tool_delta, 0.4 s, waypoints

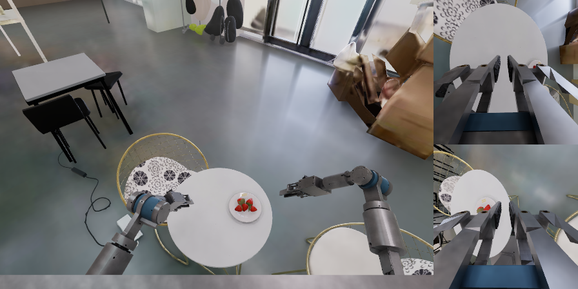R 301 815 503, -37 86 35, 89 44 -13, 16. L -126 819 459, 28 84 46, 82 -46 33, 15. Base. Camera 940, 0 71 71, 100 1 0

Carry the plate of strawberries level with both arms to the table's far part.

R446483548513478517499 L391598558491481473501 B500500500
